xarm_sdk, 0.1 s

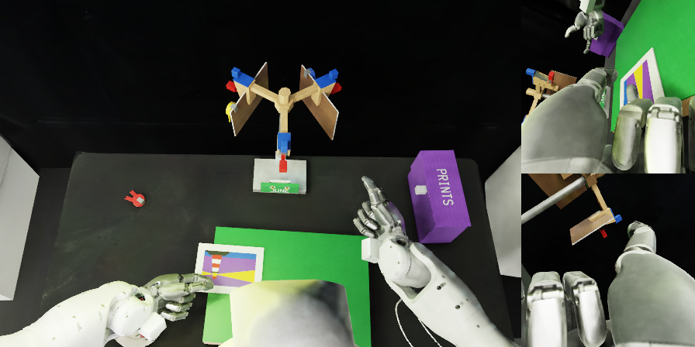R 534 -183 204, 68 68 27, -47 12 88, 93, tips -62 -45 199, -60 -153 199, -22 -77 99, -1 -79 92, 17 -86 81. L 304 173 122, 2 -100 -8, 27 8 -96, 22, tips -44 83 194, -43 113 195, -20 76 100, 0 77 94, 19 84 83. Camera 49 44 1232, 45 1 -90, 2 -100 -1
right.set_servo_cartesian([533.7, -182.5, 204.1, 72.7, 23.6, 127.7])
right.set_gripper_position(834)
right.move_thumb(-61.9, -45.1, 199.3)
right.move_index(-60.4, -153.0, 198.6)
right.move_middle(-21.6, -77.0, 99.5)
right.move_ring(-1.2, -79.3, 92.0)
right.move_little(16.6, -85.6, 80.6)
left.set_servo_cartesian([304.1, 173.4, 121.7, -94.6, 15.7, 180.0])
left.set_gripper_position(200)
left.move_thumb(-43.7, 82.9, 194.4)
left.move_index(-42.9, 113.4, 195.4)
left.move_middle(-20.3, 75.8, 100.0)
left.move_ring(-0.1, 77.5, 93.9)
left.move_little(18.8, 84.4, 83.1)

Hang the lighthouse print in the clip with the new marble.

right.set_servo_cartesian([533.7, -182.4, 204.2, 72.8, 23.6, 127.8])
right.set_gripper_position(846)
right.move_thumb(-61.8, -45.8, 199.5)
right.move_index(-60.1, -152.3, 198.7)
left.set_servo_cartesian([322.3, 207.8, 112.9, -91.4, 11.8, 194.8])
left.set_gripper_position(194)
left.move_thumb(-43.8, 82.7, 194.5)
left.move_index(-43.0, 113.7, 195.5)
left.move_middle(-20.4, 76.0, 99.9)
left.move_ring(-0.1, 77.5, 93.8)
left.move_little(18.7, 84.5, 83.0)
